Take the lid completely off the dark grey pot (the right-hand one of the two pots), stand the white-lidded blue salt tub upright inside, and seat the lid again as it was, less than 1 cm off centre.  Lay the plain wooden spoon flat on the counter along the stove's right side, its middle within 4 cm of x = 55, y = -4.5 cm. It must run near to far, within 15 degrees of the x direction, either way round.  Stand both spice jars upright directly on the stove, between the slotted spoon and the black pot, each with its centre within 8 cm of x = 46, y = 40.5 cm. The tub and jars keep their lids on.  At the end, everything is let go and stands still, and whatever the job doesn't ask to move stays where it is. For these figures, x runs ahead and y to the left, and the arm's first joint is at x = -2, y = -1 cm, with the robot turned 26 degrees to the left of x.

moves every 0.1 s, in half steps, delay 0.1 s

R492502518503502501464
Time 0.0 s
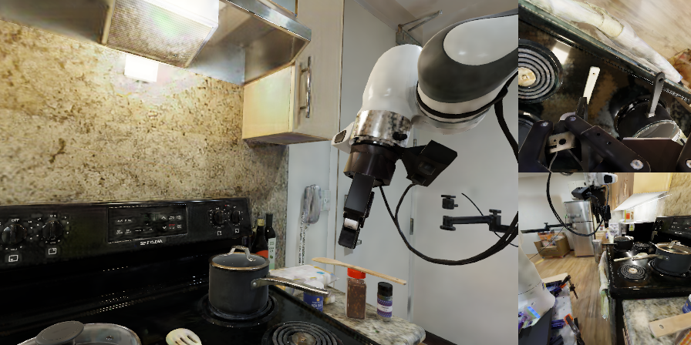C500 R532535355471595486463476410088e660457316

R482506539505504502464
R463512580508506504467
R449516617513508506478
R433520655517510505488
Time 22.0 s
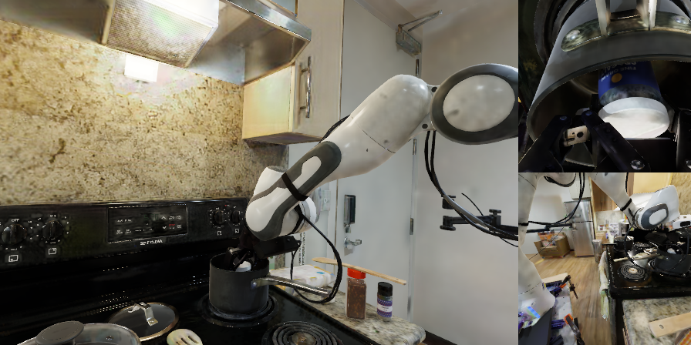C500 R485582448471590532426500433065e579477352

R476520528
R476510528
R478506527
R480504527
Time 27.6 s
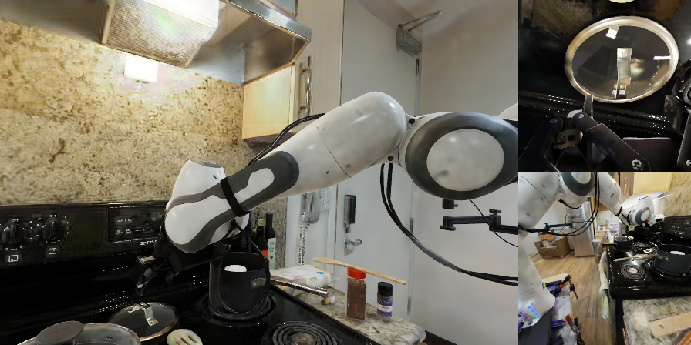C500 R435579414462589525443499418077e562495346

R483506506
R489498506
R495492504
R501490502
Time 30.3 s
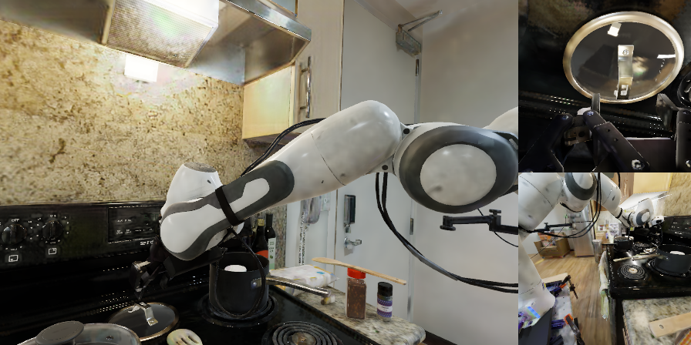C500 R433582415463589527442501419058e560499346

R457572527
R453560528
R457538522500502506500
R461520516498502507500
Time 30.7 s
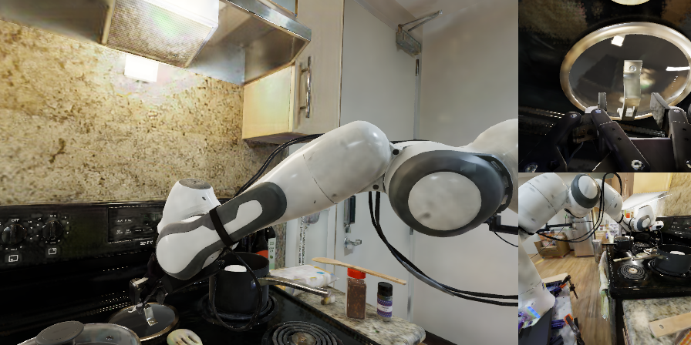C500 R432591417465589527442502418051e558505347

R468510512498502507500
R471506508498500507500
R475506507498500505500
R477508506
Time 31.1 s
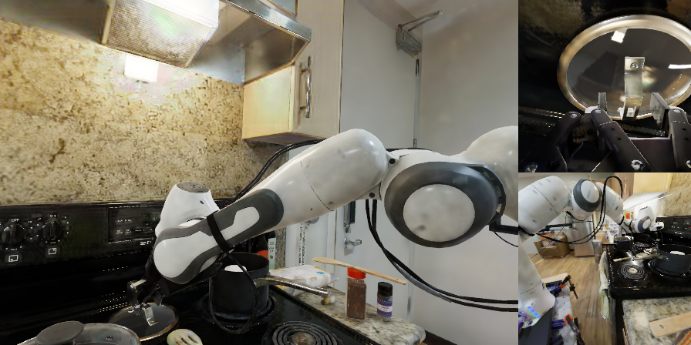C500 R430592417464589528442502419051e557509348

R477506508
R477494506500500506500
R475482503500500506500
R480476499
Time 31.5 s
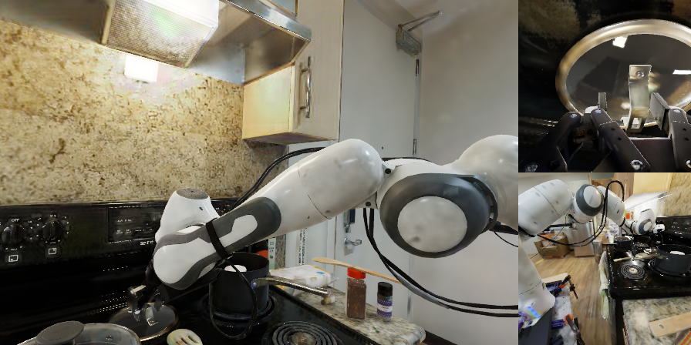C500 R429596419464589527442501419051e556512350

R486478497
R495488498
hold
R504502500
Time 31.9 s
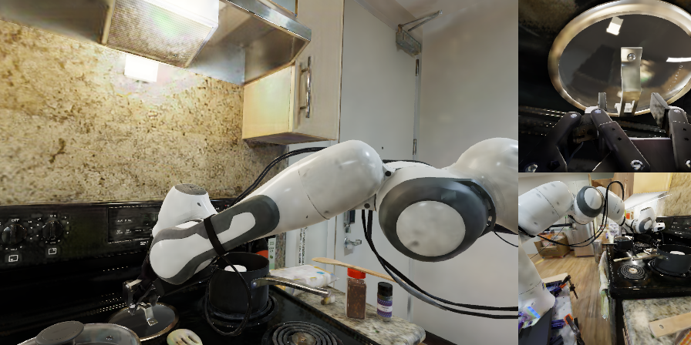C500 R426592418462588527442500419051e556513350

R506504500
R506504500
R504502499
R504502499
R504500499
R504500499
R504500499
R504500499
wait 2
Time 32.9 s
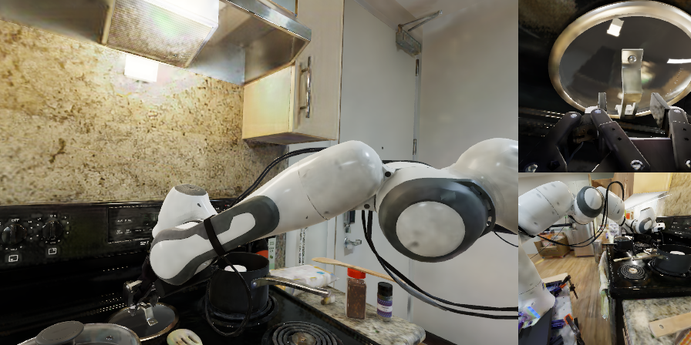C500 R427593418462589527442500419051e556513350

hold
hold
R502496499
R502496499500500500460
R502496499500500500460
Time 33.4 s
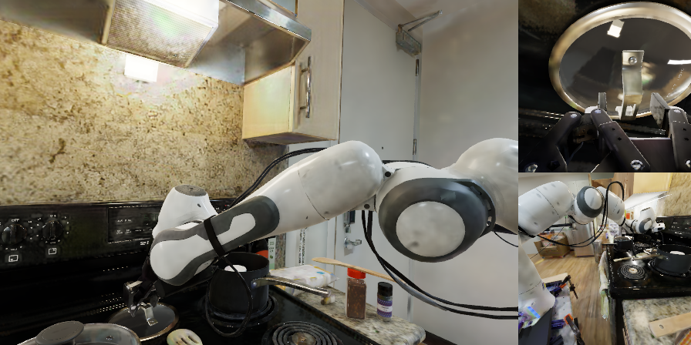C500 R427593418462589527442500419049e556513350

R502496499500500500460
R502496499500500500462
R502498499500500500472
R499500498500500500482
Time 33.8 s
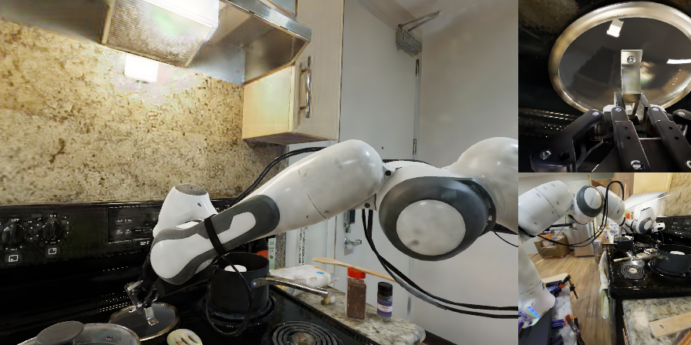C500 R427593419462589527442500419018e556513350

R499500498503500501482
R499500498503500501482
hold
hold
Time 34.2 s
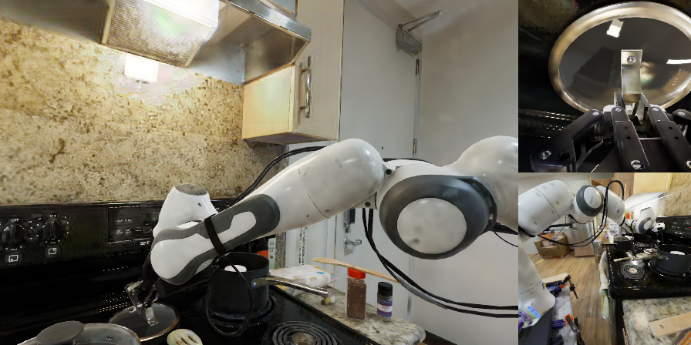C500 R427593418462589527442500419018e556512350

hold
R500500504
R500488504
R500474504
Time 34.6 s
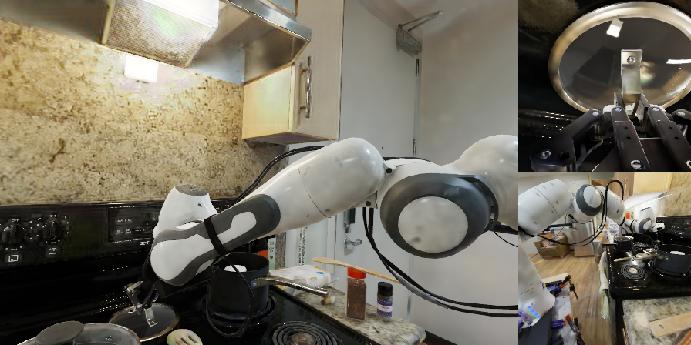C500 R427593418462589527442500419018e556512350

R502456506
R504436505
R517396505499498498490
R529366504
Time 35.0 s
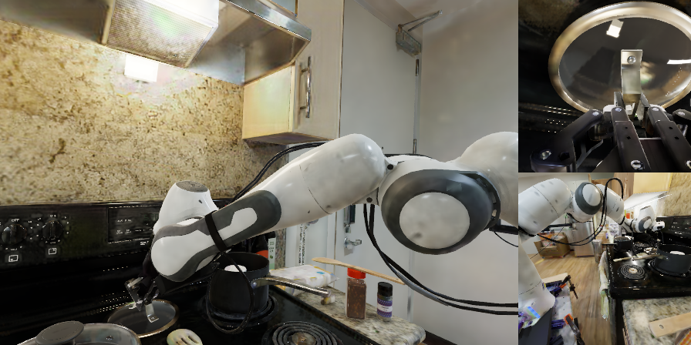C500 R427589418461588528441500419018e557509349

R561340510498498494490
R586326513500496494490
R618334525499492492490
R640346534499490492490
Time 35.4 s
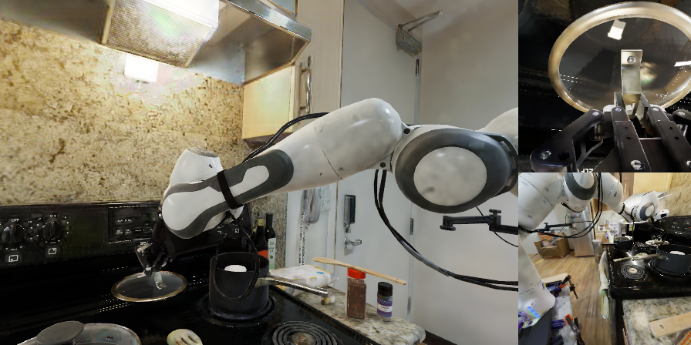C500 R432568421460587528440499420018e562496348

R660376546499490492490
R672400556500488494490
R677432565498488494490
R675452570499486498490
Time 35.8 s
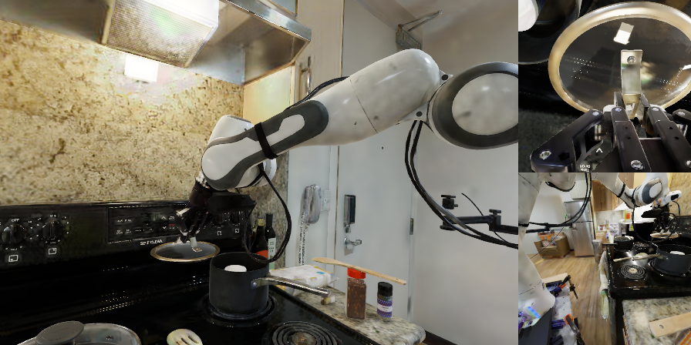C500 R453550431462588528441500419018e576477347

R655478567498486501490
R633496560500486504490
R597522543502488506490
R564542530502488506490
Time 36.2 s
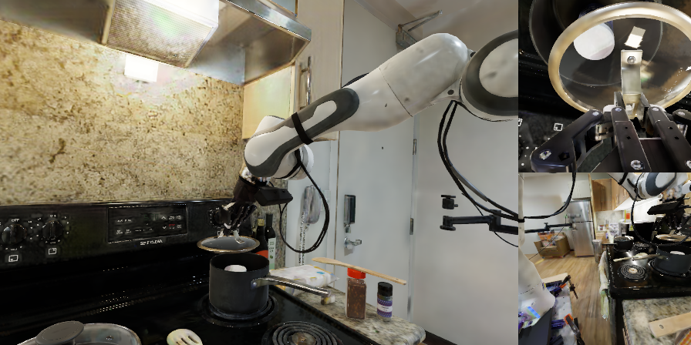C500 R479550443464590526443500418018e588468349

R528550513504490505490
R502550506504490505490
R486534503505490507490
R477520508505492507490
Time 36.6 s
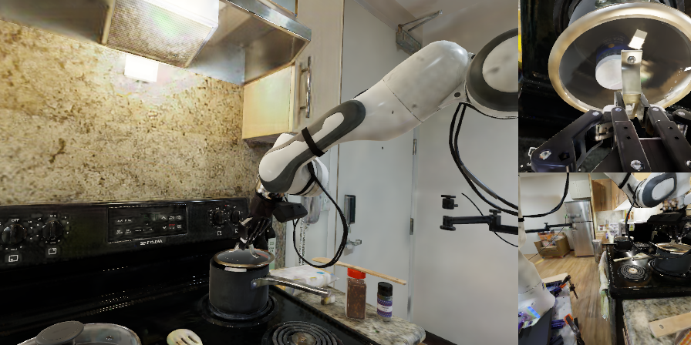C500 R488560444464590524444500417018e591466350

R474502516505492507490
R477502513503494503490
R477502513503494503490
R479502512503494503490
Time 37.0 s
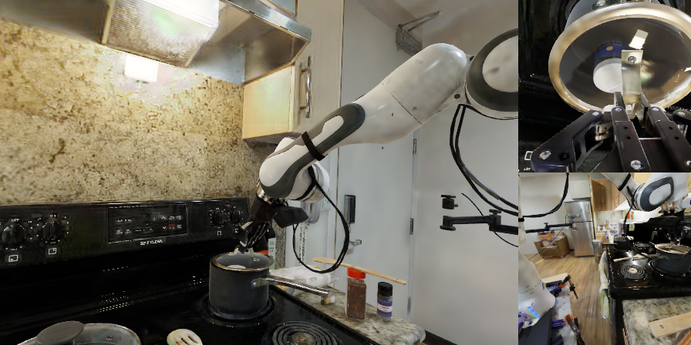C500 R488561444462589525444500417018e591466350

R479502512503494503490
R479502512501494502490
R481502513501494502490
R481502513
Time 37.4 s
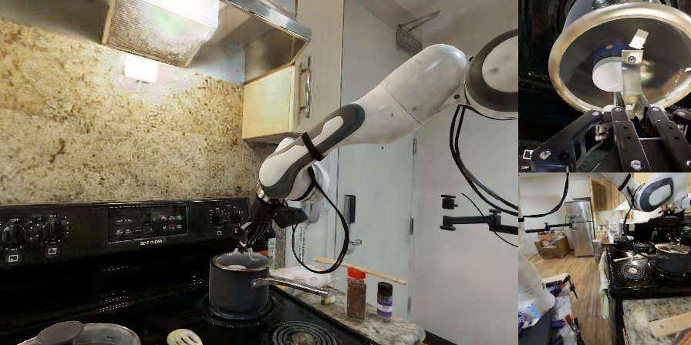C500 R487561444461589525445500416018e591466351

R485502512
R488500509
R493500505
hold
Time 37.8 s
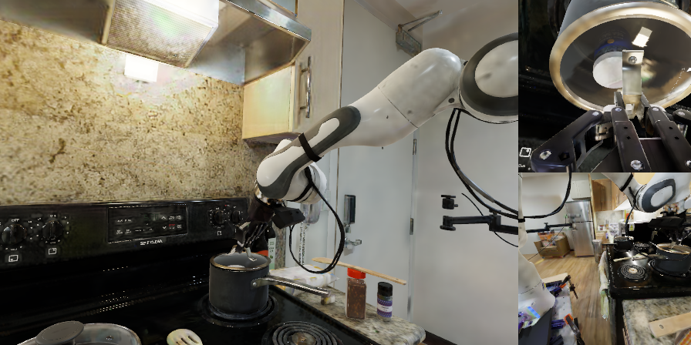C500 R485562446460588525446500416018e590468352

hold
R500498496
R500498496
R502498495499500498529
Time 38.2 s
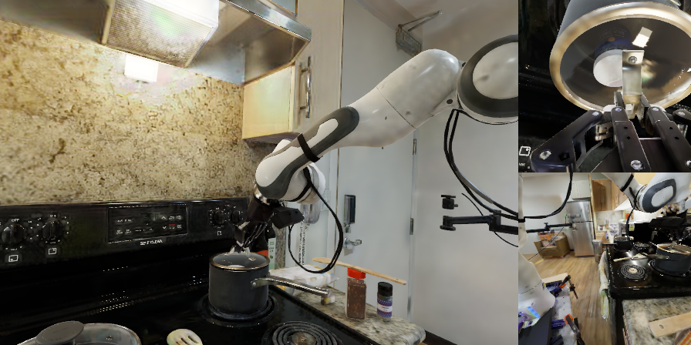C500 R485562446460588525447500415018e589468352

R502498495499500498529
R502478495499500498529
R504456499500500500520
R522430501499502498510
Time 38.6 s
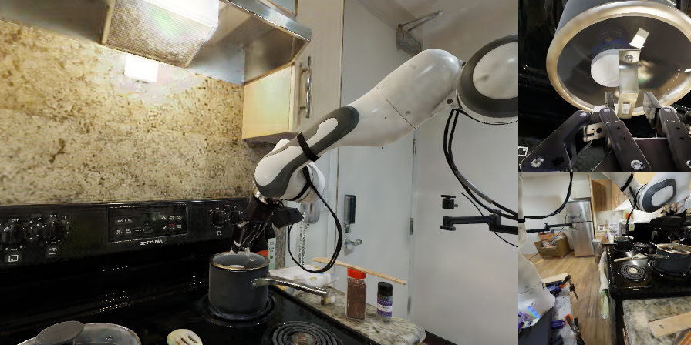C500 R484561446460588524447499415042e590468352

R541412502498504494500
R579418505494506489500
R609432507493510486500
R648464514491514480500
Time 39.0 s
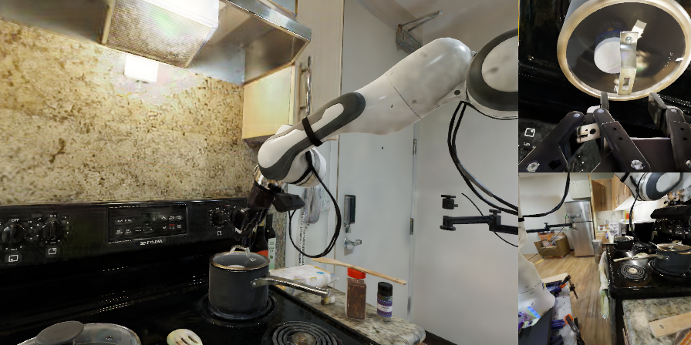C500 R485553446461589523448499415047e592466351

R676492516487518477500
R697520519487520475500
R706536520485520476500
R704544521485518476500
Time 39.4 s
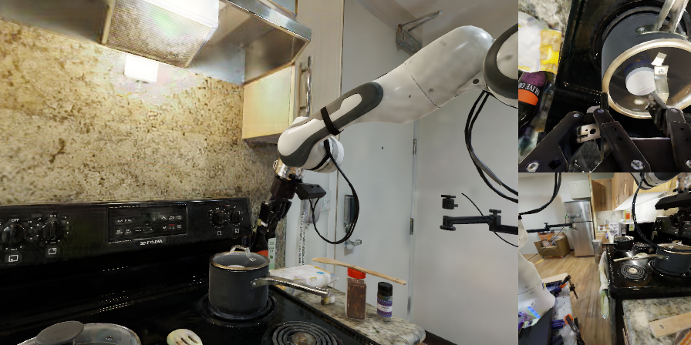C500 R505549451471594519444500417047e599462350

R700548522485516478500
R695546526485514478500
R692546530484514478500
R680542532484512480500
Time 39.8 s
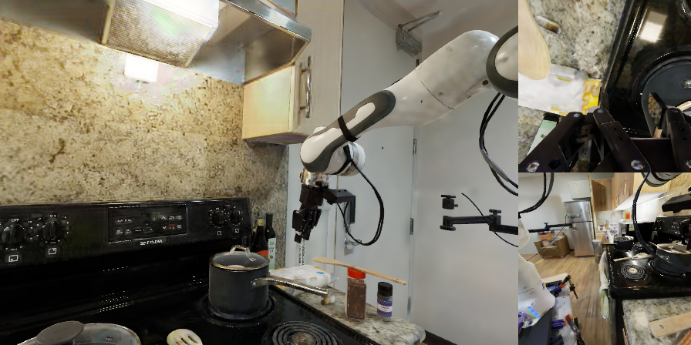C500 R536557459485598512436500423047e605460352

R669540536484510480500
R643538537485508482500
R624536535487508483500
R593528532490506484500
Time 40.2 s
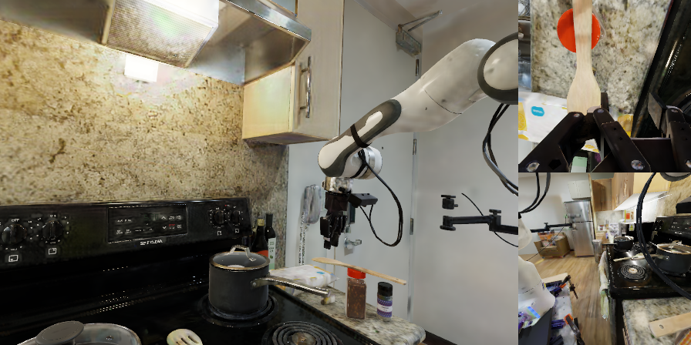C500 R559563464494600504431498427047e607461355

R571520529493504488500
R544510522497502491500
R529504515499502492500
R520500508
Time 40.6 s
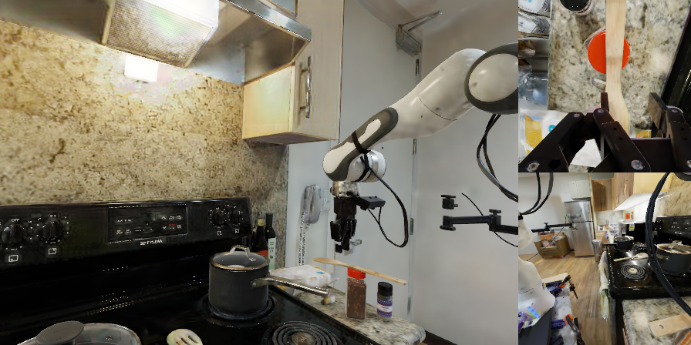C500 R568566467498600500430498429047e606463359

R517498505
R518498504
R518498504
R518498502
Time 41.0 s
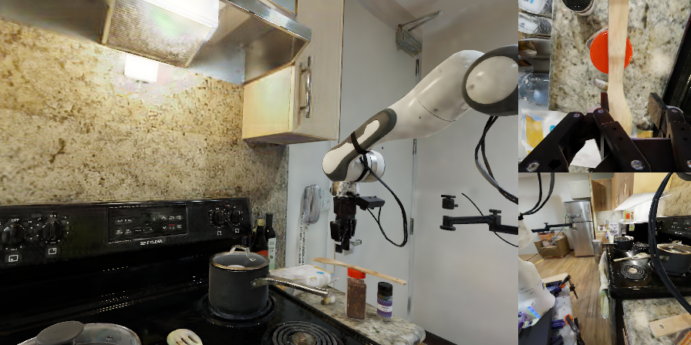C500 R568566468498600500430499429047e606463360

R511500502
R506500500
hold
hold
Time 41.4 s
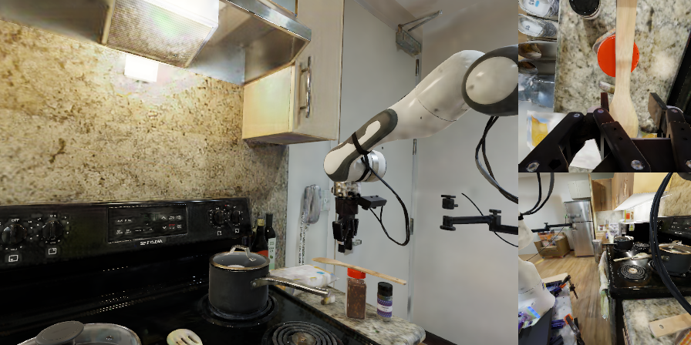C500 R570566468500600500430500429047e606463360

R497500497
hold
hold
hold
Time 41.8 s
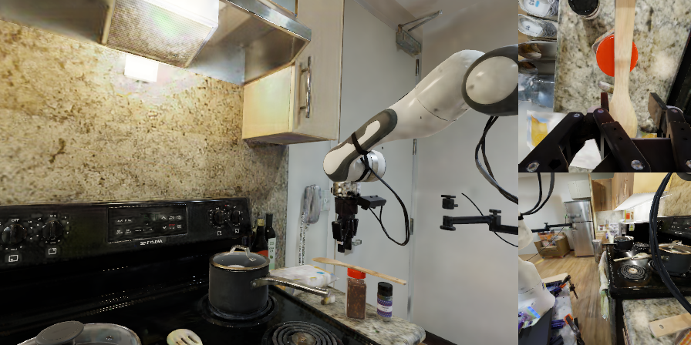C500 R570566468501600500430500429047e606463359

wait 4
R501504502505500509500
R501508504512500515500
R498530507518498519500
R497548503519498523500
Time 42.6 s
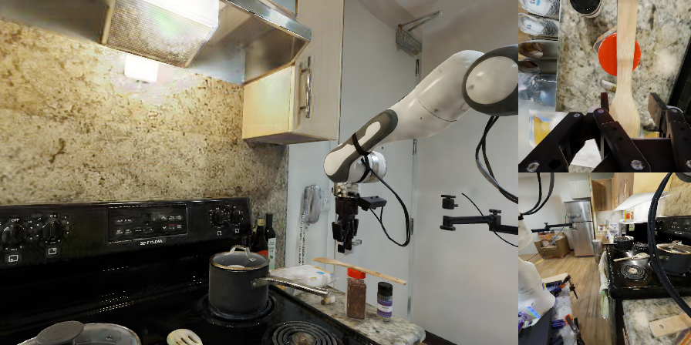C500 R570566469500600501429501429047e606463359

R495556498513496519500
R493556494510496516500
R490544497507496512500
R490534502505496509500
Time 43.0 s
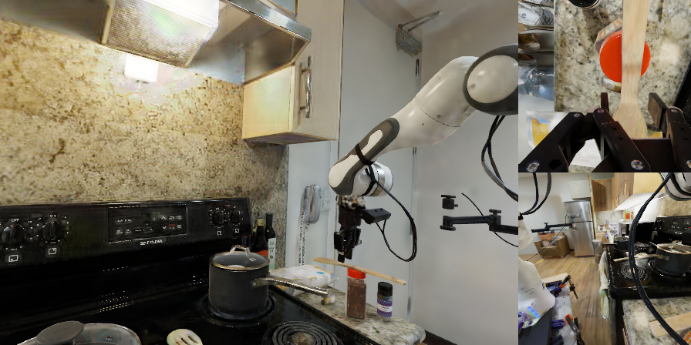C500 R570575469494600507428501430047e606463359

R491522505505494509500
R492514507505494507500
R492508507505496507500
R494504507505496507500
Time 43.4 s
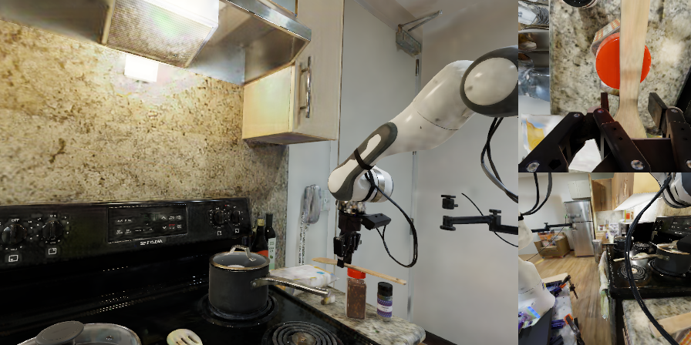C500 R570578469494600508429501430047e605463360

R495504508505496507500
R495504508505496507500
R496504506505496507500
hold
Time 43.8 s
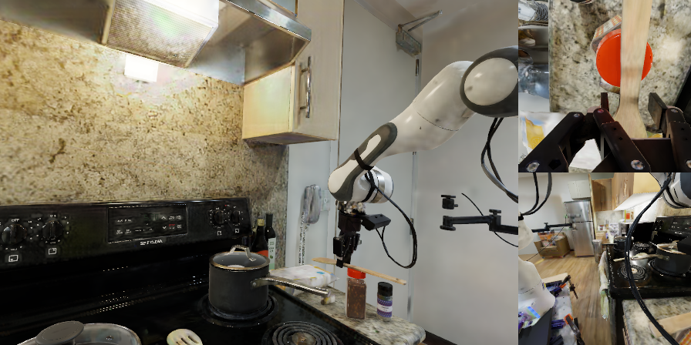C500 R569578470492599509429500430047e606463360

hold
hold
R499496496
R499496496
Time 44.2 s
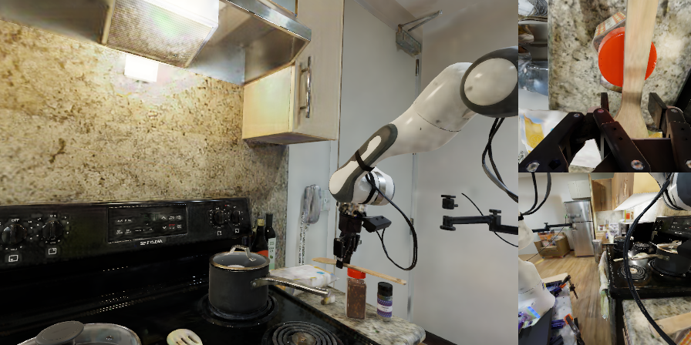C500 R569579470490599510430500429047e606463360

R499496498
R501496497
R501496497
R501496497
R501496497
R501496497
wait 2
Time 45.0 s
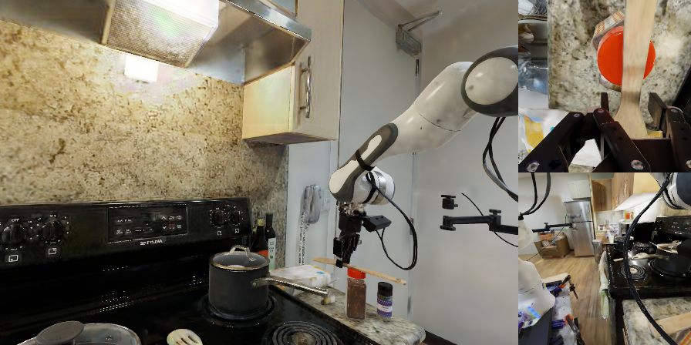C500 R569578470490599510430500429047e606463360

hold
hold
hold
R500502500499500498460
R500500500499500498460
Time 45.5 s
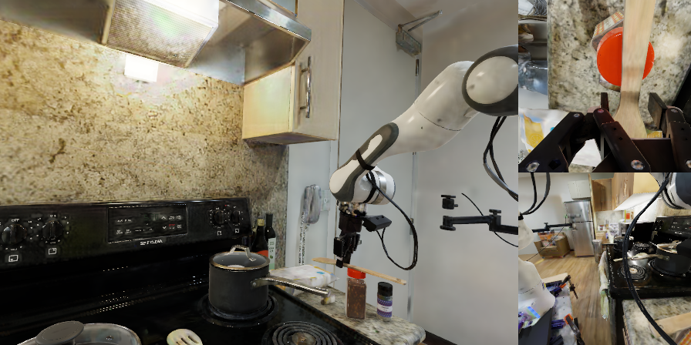C500 R569578470490599510430500429045e606463360

R500500500499500498460
R500500500499500498467
R500500500499500498472
R500500500499500498472
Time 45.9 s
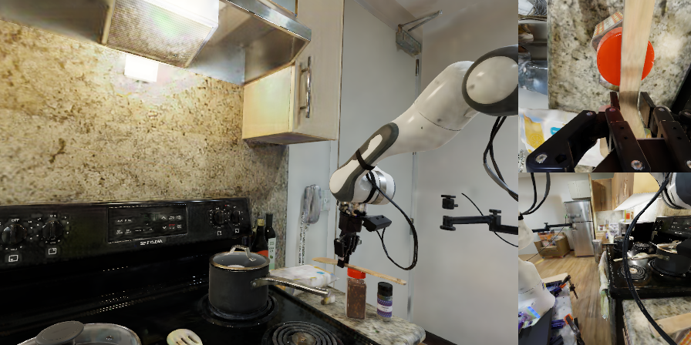C500 R569578470490599510430500429027e606463360

R500500500499500498472
hold
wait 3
R500490500
R500478500
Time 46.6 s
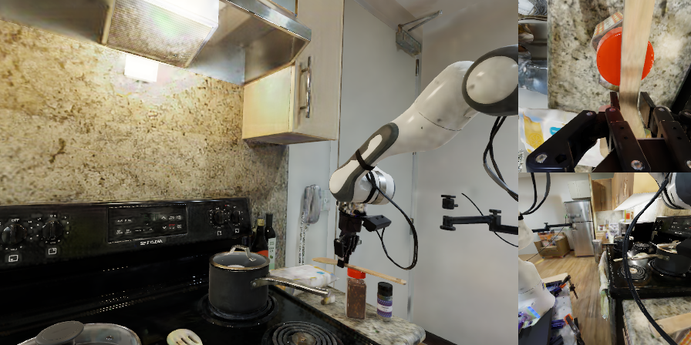C500 R569578470490599510430500428027e606463360

R492454496
R485430493499504503490
R470430481497504503490
R458438473495504504490
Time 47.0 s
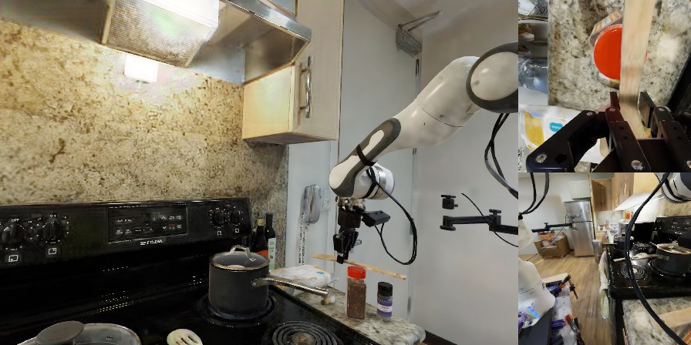C500 R568573469490599509431500428027e607462358

R444476459495506504490
R435510449493506505490
R429564441494506507490
R429606434493506509490
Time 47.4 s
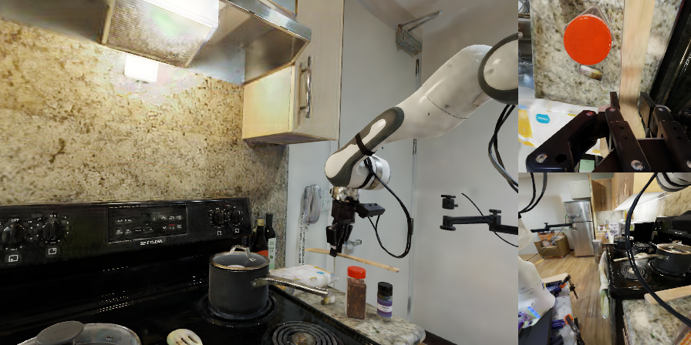C500 R560569463489599507430497429027e608461355

R442634447493506511490
R455650465495506510490
R473642484497504510490
R482628498499502509490
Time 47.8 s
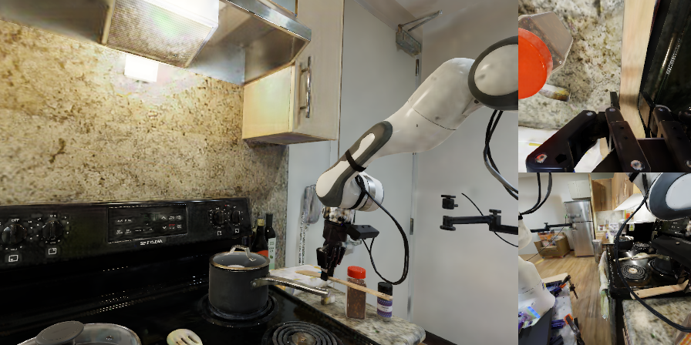C500 R551586453485599501429490430027e603463357

R490610508503502508490
R494596513503502508490
R495584515505500507490
R497576514504500505490
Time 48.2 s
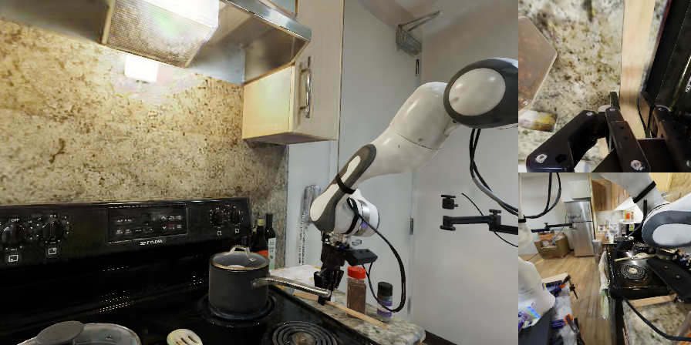C500 R550602451484599499429488431027e597469363

R497564516504500505490
R496552518504500505490
R495534521506502504490
R494522524506502504490
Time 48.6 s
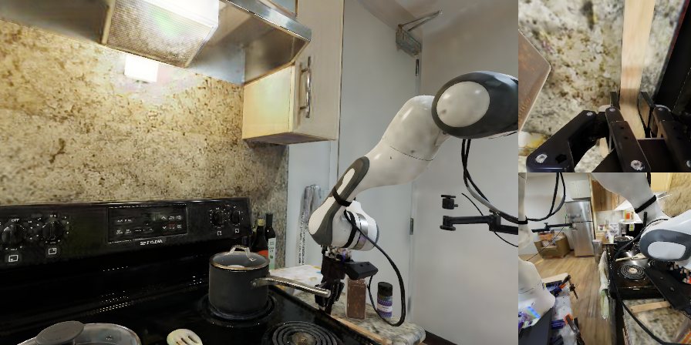C500 R550610450484599499429488431027e594472366

R491512522506502504490
R491510522505502507490
R492510520505502507490
R494510519504500505490
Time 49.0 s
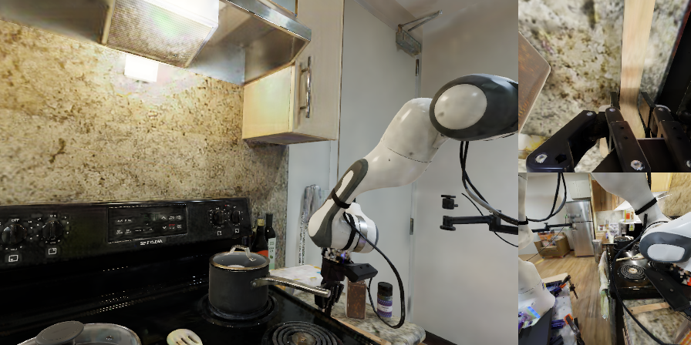C500 R550611451483599499429488431027e594473367

R497510516
R498508511
R496504508
R497502503
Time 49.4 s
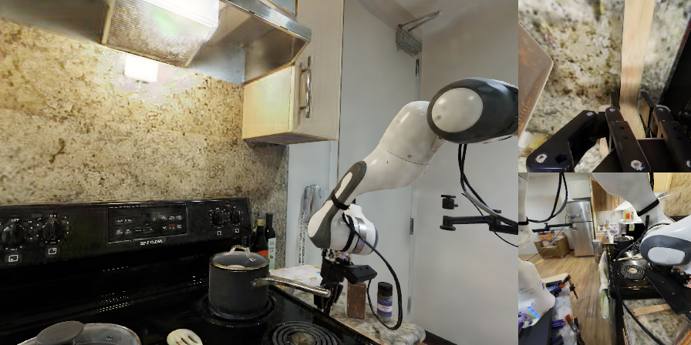C500 R549612453482598501429488431027e594474368

hold
hold
hold
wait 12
R501498497500500500514
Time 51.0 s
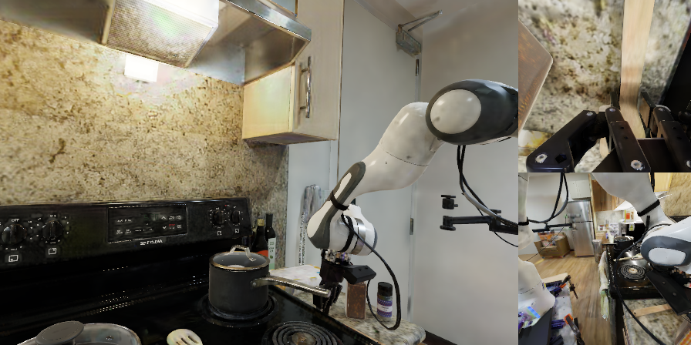C500 R549613453482598501429488431027e594475368

R501498497500500500510
R501486497500500500510
R501472497
R502448499
